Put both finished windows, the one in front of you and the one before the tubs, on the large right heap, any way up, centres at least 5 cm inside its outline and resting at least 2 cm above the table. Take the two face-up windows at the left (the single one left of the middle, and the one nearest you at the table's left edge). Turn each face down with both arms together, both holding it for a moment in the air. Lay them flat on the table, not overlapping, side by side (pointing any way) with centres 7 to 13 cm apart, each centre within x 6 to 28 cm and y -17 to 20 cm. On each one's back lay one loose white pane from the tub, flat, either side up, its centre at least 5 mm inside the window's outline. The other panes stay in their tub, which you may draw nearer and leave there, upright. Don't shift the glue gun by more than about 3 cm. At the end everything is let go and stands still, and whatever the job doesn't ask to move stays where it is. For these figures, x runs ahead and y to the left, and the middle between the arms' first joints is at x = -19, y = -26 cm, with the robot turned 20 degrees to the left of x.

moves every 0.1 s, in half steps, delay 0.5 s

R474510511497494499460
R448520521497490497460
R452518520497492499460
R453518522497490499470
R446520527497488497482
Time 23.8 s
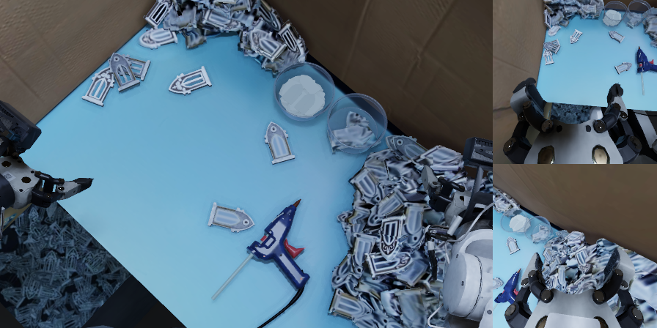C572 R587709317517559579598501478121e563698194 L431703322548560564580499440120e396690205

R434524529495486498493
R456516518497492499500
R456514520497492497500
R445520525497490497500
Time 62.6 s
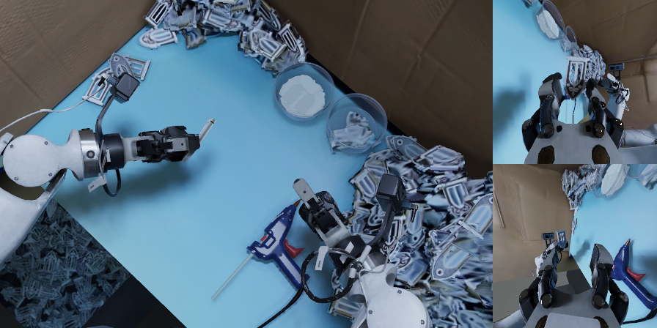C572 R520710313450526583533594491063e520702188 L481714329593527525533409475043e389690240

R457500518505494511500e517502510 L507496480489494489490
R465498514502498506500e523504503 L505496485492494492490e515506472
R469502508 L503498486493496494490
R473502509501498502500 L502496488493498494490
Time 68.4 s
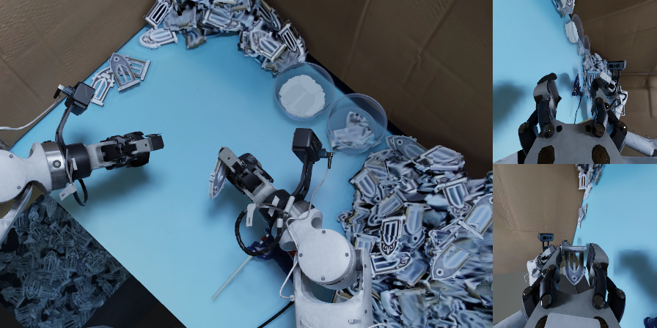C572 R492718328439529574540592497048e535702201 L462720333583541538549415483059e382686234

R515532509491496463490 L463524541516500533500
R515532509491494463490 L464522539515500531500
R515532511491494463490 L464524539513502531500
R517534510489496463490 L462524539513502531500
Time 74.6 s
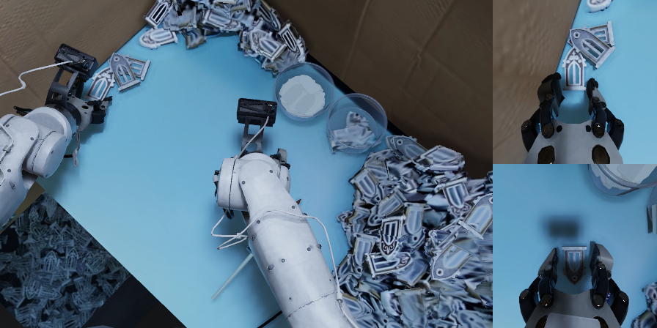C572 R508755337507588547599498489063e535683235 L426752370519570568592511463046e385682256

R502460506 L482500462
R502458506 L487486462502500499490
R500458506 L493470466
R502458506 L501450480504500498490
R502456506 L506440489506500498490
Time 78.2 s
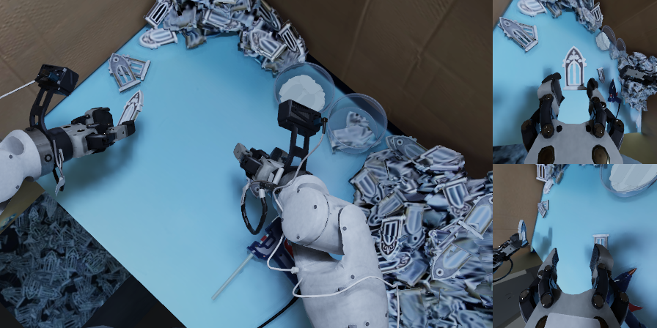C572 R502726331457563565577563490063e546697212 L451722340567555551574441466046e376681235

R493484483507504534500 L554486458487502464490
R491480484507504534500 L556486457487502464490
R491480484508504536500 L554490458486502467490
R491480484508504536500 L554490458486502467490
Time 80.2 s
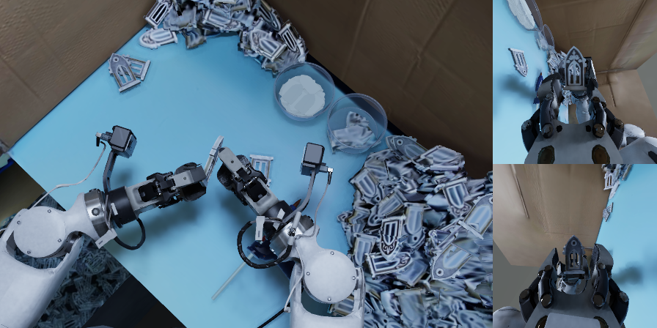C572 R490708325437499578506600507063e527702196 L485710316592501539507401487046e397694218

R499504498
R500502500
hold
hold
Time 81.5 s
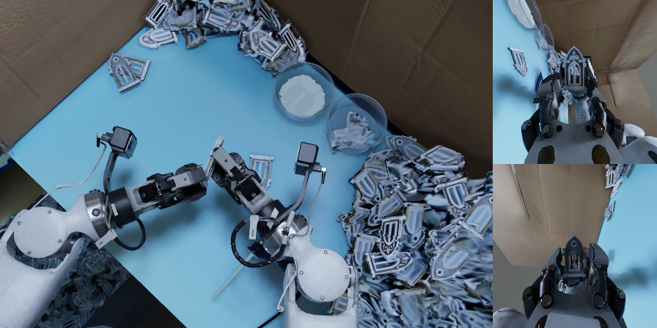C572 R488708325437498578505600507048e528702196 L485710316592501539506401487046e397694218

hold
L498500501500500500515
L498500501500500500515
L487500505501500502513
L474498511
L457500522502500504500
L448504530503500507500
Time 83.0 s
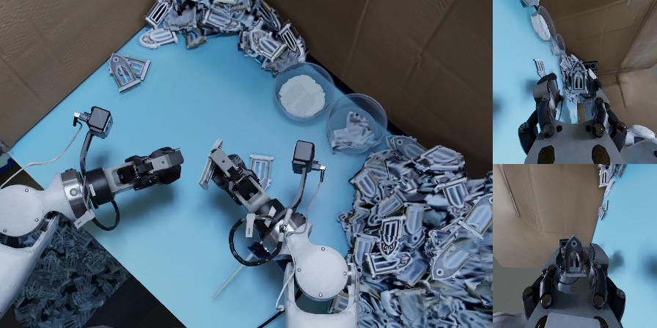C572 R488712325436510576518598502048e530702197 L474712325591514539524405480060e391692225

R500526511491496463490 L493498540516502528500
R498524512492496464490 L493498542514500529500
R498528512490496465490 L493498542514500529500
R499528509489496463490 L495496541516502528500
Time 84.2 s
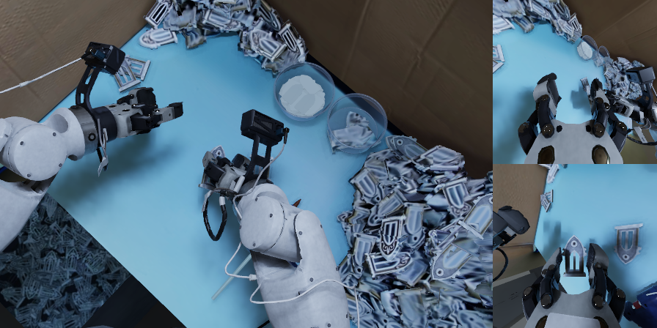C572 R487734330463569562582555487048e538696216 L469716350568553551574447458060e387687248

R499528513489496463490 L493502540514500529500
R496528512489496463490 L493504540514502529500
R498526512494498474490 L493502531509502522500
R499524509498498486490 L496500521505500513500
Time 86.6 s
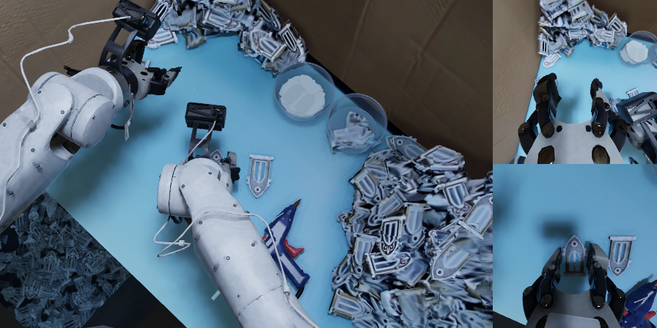C572 R486755335506588548599499489048e521677238 L464718370537567565587499452060e392681265

R501500497499500498514 L500500500500502500468
R501500497499500498513 L500500500500502500468
R499480498500498500510 L498498501500500500479
R496458502
R508442492504502500500
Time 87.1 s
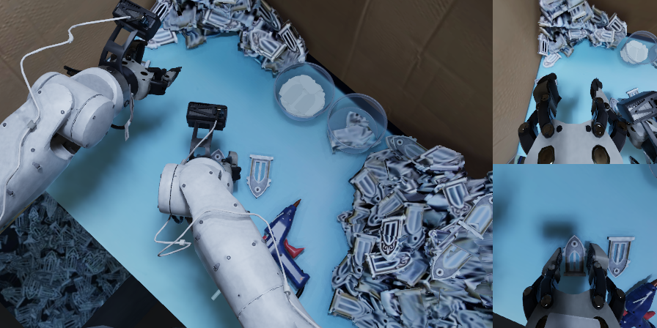C572 R486755335507587548599499489048e522677238 L464718370536567565587499452060e392681265

R521434483506506500500
R517454484506504498500
R522468476506506498500
R536470461508512499500
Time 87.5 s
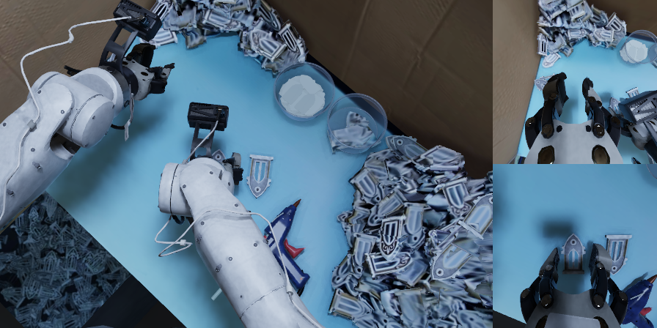C572 R487752334507588547599498489059e525679237 L464718370537567565587499451028e392681265

R546470455510512498500
R525480470506506500500e520530466
R523478471506506500500e510532461 L513504501501496497500
R529476455505512502500 L529508501500490496500
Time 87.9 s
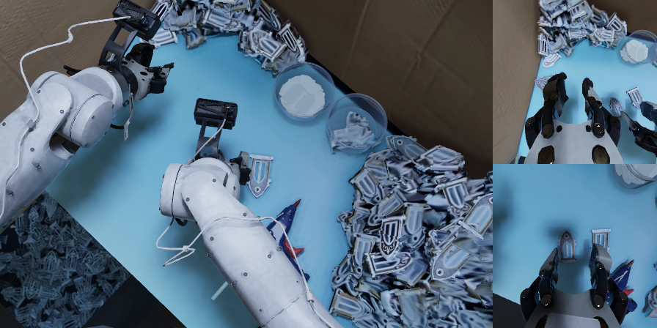C572 R492743331510587549599497484059e533682236 L464718370537567565587499451028e392681265

R541470453506514500500 L540514498498490496500
R525480470504508500500 L527512497497494497500
R522482469505508502500 L532512498498492496500
R540474460508512499500e501532445 L544516501498486494500
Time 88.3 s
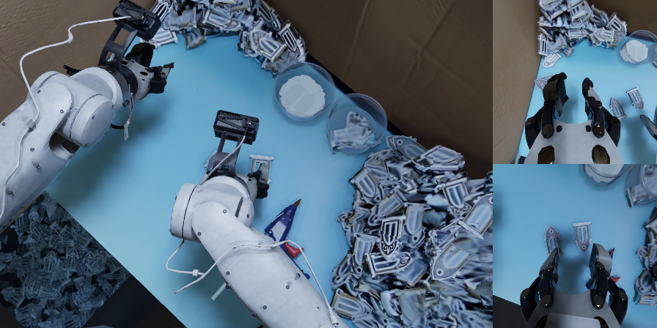C572 R500738324516584552597496476059e541687230 L464718370537567565587499452028e393681265

R545472451509514501500e469542420 L558520498497486493500
R523484467503508503500 L537512500498492496500
R520486464502510504500 L536514498498492496500
R536472461508512499500e442526427 L544516501498486494500
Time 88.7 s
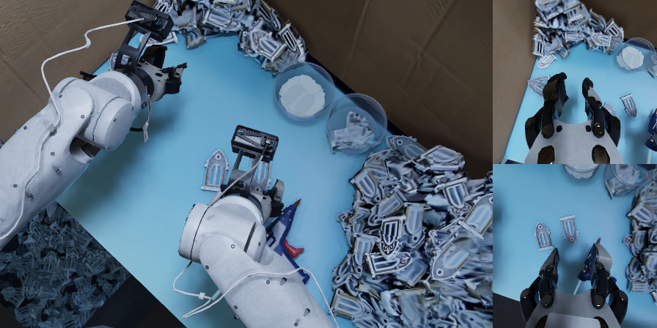C572 R509732316522581554594496467059e543694220 L470720371533566568591497459028e399683266

R538474450508514503500 L558520498497486493500
R523484467503510503500 L537512500498492496500
R528480469504510500500e461506453 L536512498498492496500
R538474461507512501500e459506443 L544516501498488494500
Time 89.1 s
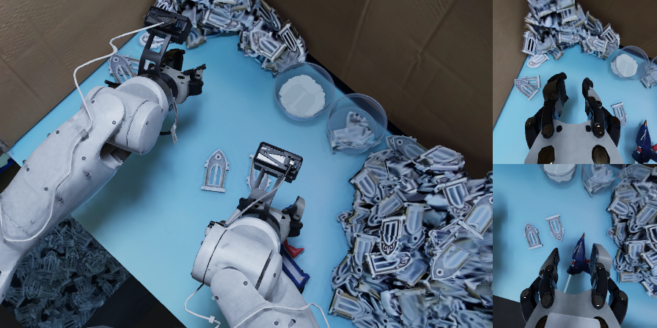C572 R518727309529578556591495460059e539700208 L478722371530565569594493467028e407686267

R543472452507514501500 L558520498495486493500
R528480469504510500500 L534512499498490496500
R529480471506510500500e463498457 L536510498498492496500
R542472461508514499500e452496446 L543516500498488496500
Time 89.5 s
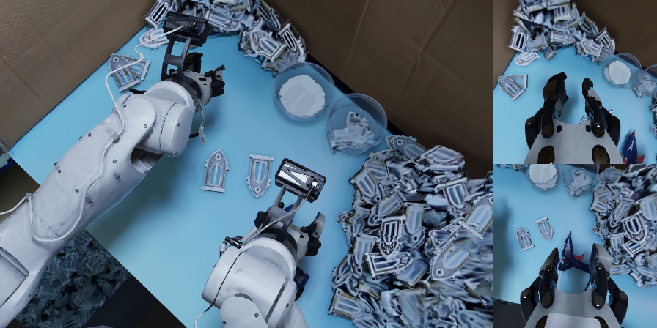C572 R525723302534575557588496452059e533703197 L486725371526565571596489475028e416687267

R544472449507516501500 L556518499498486494500
R528482469505510502500 L536512498498492496500
R510492487e459490478 L539516499498490496500
R501496497e455490486 L545520503498486494500e572488490
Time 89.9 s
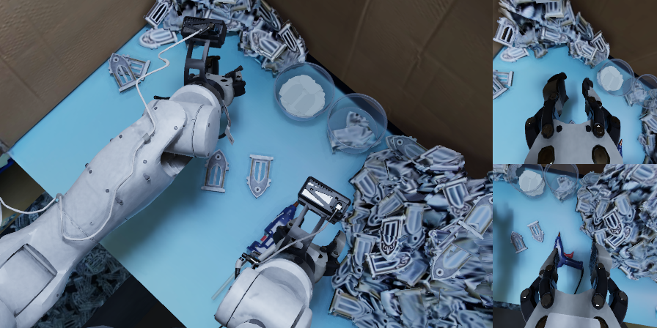C572 R533718295539572558584498445059e528703188 L494727371523566572597485483028e425687267

R497500497 L554522495496490495500e574484491
L529514497497494497500
L519516499
L519518503
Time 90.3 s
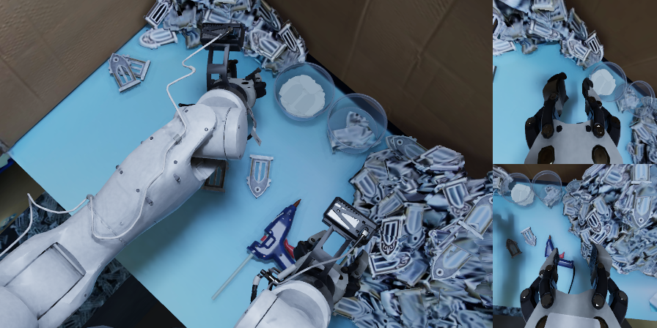C572 R540715289544569557580500440059e522703181 L502730372519565574598481491028e436686267

L523520497497498499500
L519514499
L514512498
L513510499
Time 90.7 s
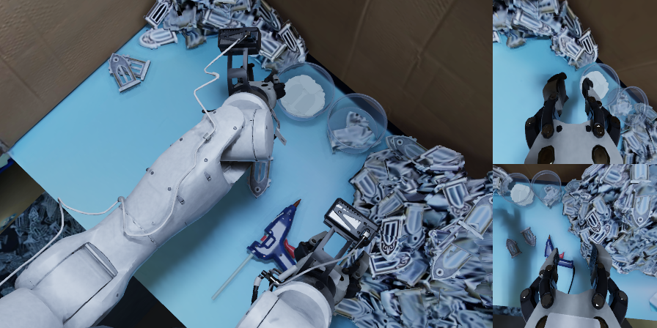C572 R539715288543570557579500439059e518702180 L509733372517566574598479496028e445684266

L512510497
L512510497
L512510497
L510508498
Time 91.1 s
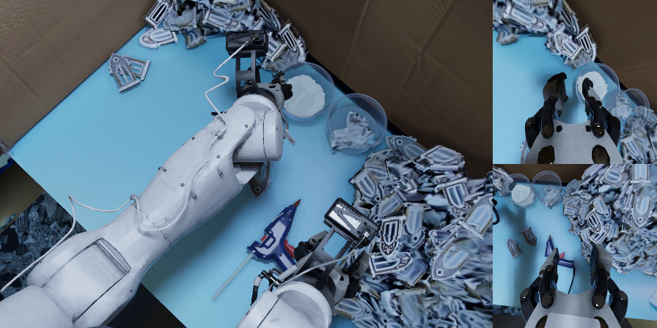C572 R539715289543570557579501439059e518702180 L513736372517566573598478497028e449682267

L508504499
L504502498
hold
hold
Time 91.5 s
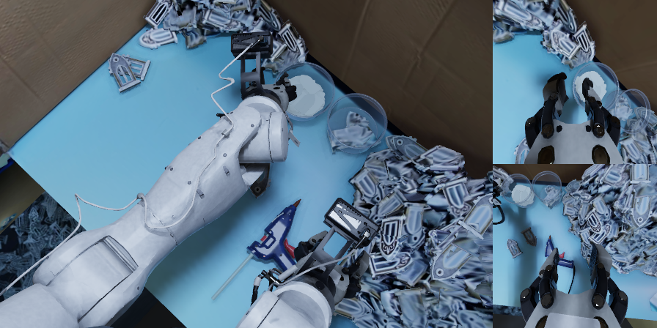C572 R539715289543570557579501439059e518702180 L515738372517566573598478497028e452680267

hold
hold
hold
hold
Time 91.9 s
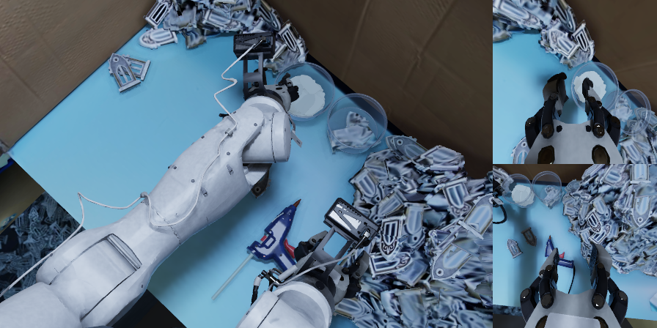C572 R539715289543570557579501439059e518702180 L515738372517566573598478497028e453679268

hold
L499512498500498500495
L501522497500498500495
L501530497500500500495
L500528500500500500495
L499522498500500500495
L500514500500500500495
L501506502499500498495
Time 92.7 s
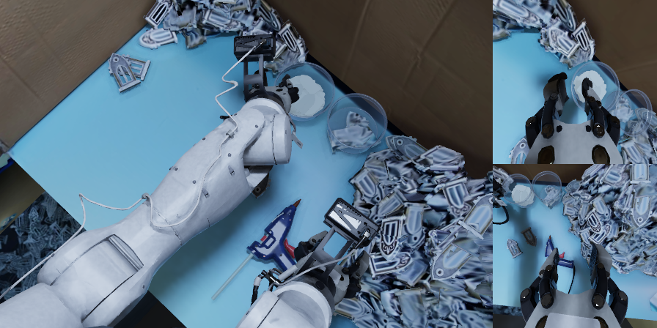C572 R539715289543570557579501439059e518702180 L516740371516566573598478498024e454679267

L501500502500500500495
L501496502500500500495
L499496503500500500495
L498496501500500500495
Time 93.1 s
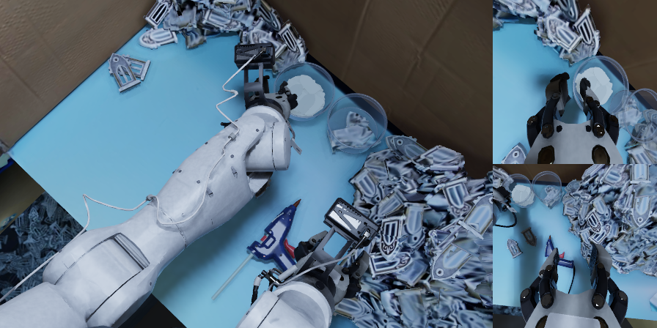C572 R539715289543570557579501439059e518702180 L516745371516566573598478498018e455677268

L494498500500500500495
L476500488500500500495
L461498479
L447500472e428554471
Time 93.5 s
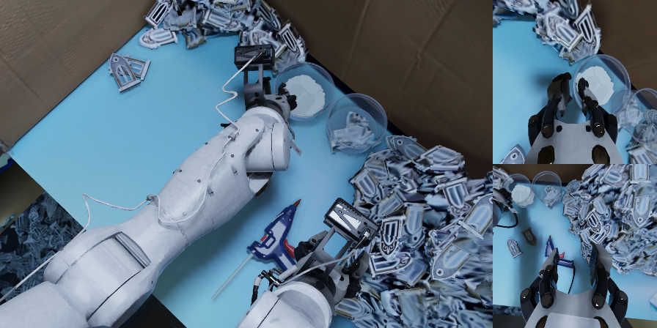C572 R539715289543570557579501439059e518702180 L516745371517566573597478498010e455678268

L440498469e420550468
L449498476503502501508
L447500483
L436498487
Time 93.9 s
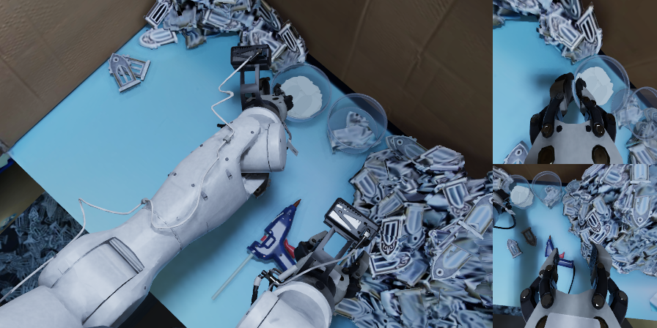C572 R539715289543570557579501439059e518702180 L512745369517567573597478498003e450682265

L434500493
L435498494
L430498494
L432498493e458514472
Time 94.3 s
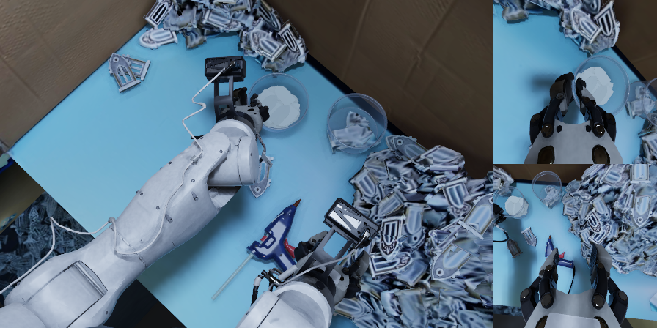C572 R539715289543570557579501439059e518702180 L501745364517566573597477498004e437690260

L434498493e460512471
L430498492
L431500496
L438500495
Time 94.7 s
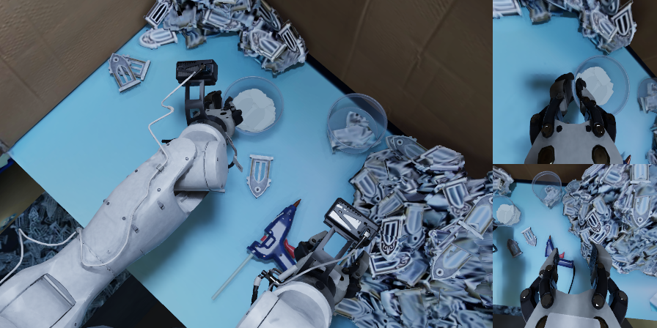C572 R539715289543570557579501439059e518702180 L487745363517566573597478498004e426693255

L444498495
L448498495
L459498495
L472498496
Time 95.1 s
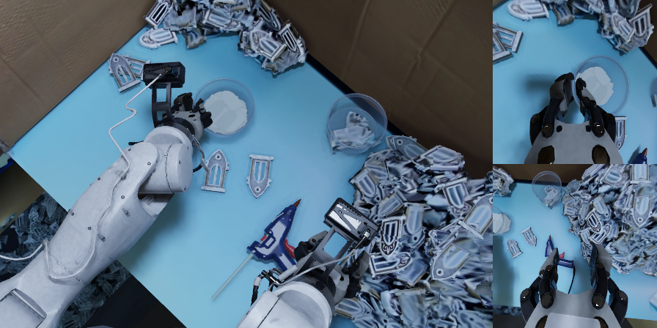C572 R539715289543570557579501439059e518702180 L474745362517566573597478498004e417695251

L480498498
L481498497
L480498499
L484498498
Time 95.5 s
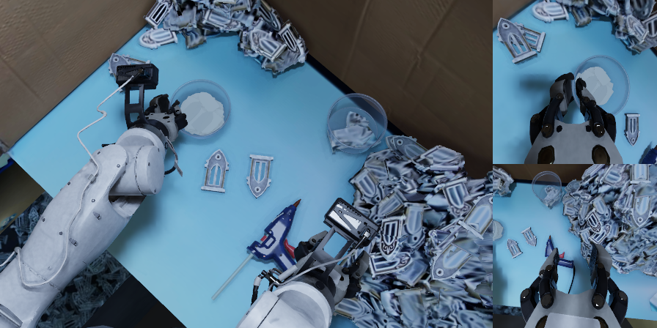C572 R539715289543570557579501439059e518702180 L464745361517566573597478498004e410695248

L487498499
L488498498
L487498499
L487498499
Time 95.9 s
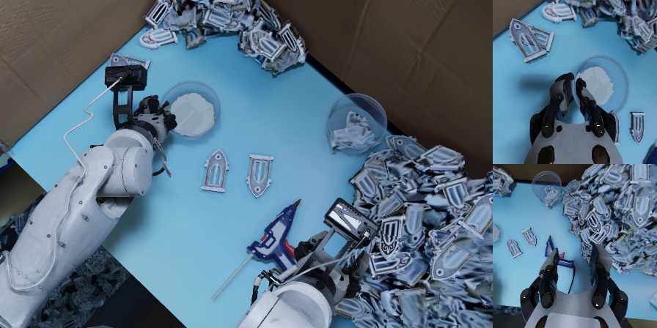C572 R539715289543570557579501439059e518702180 L460745361517566573597478498004e408695247

L491498499
hold
hold
hold
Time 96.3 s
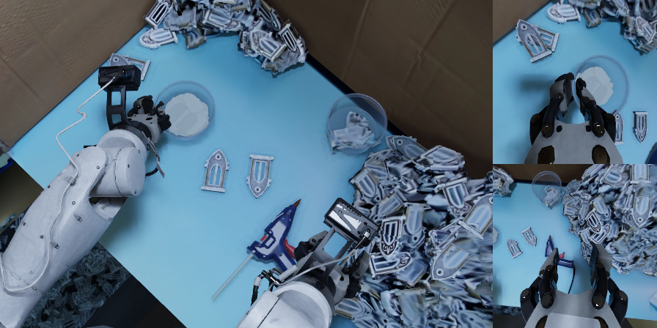C572 R539715289543570557579501439059e518702180 L458745360517566573597478498004e406695246

hold
hold
hold
hold
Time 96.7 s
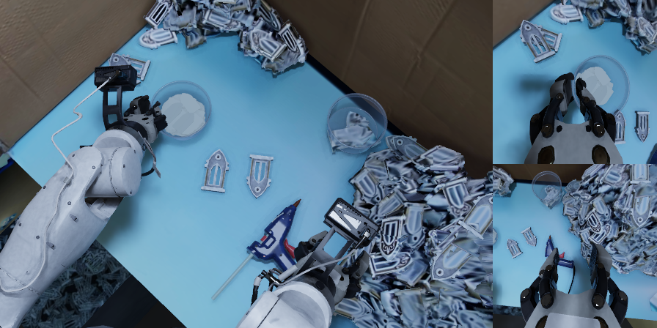C572 R539715289543570557579501439059e518702180 L456745360517566573597478498004e405695245

L500500500500500500525
L500498500500500500525
L500482500498500501516
L500466500
L509460501494512507500
L516466498486522514500
L518476501485526517500
L520484501485526515500
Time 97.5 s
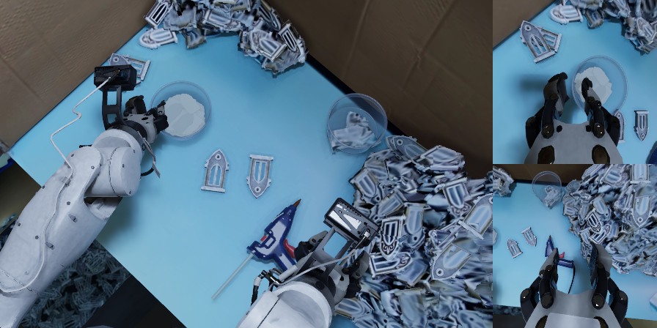C572 R539715289543570557579501439059e518702180 L456744360517566573597478498027e404694246

L517494499483526516500
L517496499483526516500
L517496499483526516500
L517496499483526516500
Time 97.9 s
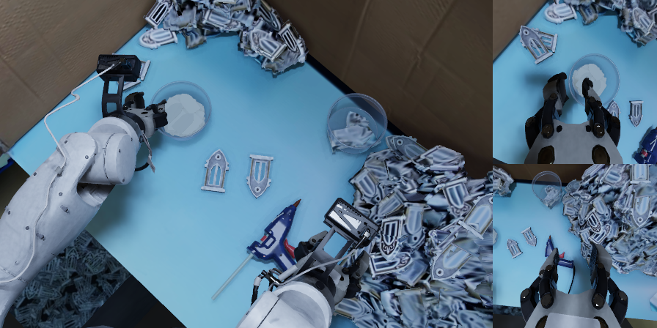C572 R539715289543570557579501439059e518702180 L458739359519573565598483489028e401692251

L517496499483526516500
L515496500483526516500
L515498500483526516500
L518498501483526516500
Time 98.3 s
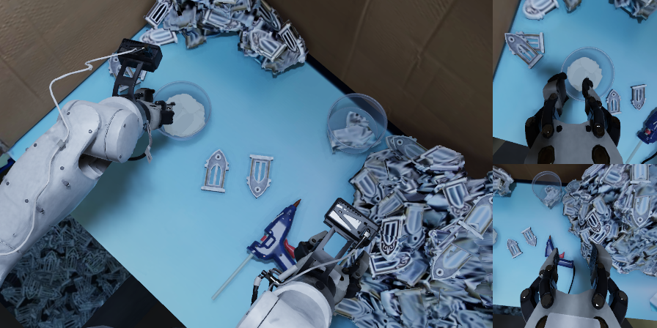C572 R539715289543570557579501439059e518702180 L463738357522585548595492470028e401686263

L523502497481526517500
L523504497481524517500
L519514499487516510500
L513518501495508504500e515480522
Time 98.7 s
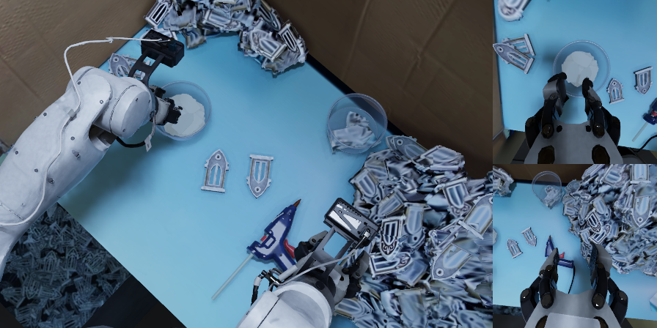C572 R539715289543570557579501439059e518702180 L466738356520593532588498452028e405681272

L508522499497506503500e504484516
L501516502498504505500
L503512501497502503500
L508512499499504503500
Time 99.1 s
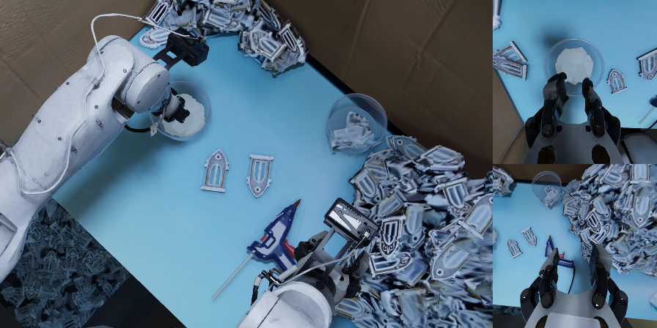C572 R539715289543570557579501439059e518702180 L470740355515597518579499438028e412676279

L506512500499504503500
L506512500
L506510500498502501500e505486511
L504506500e500486511
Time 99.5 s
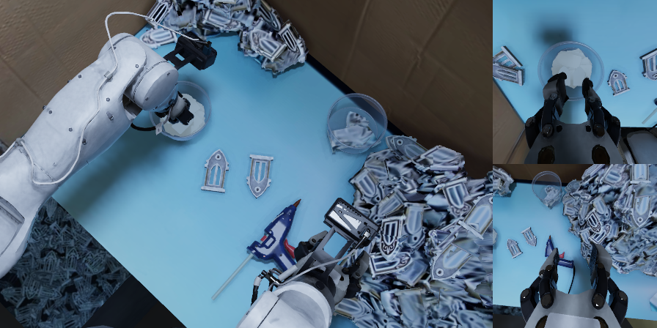C572 R539715289543570557579501439059e518702180 L471744355513598515577499436028e414674282

L493500505
L497500503
hold
hold
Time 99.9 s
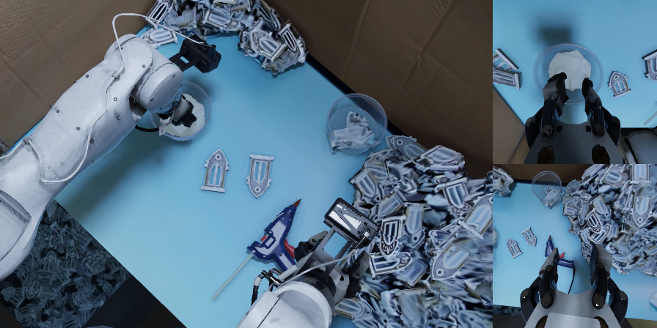C572 R539715289543570557579501439059e518702180 L473746354513598513576499435028e416674282

hold
hold
L505502496
L508504494
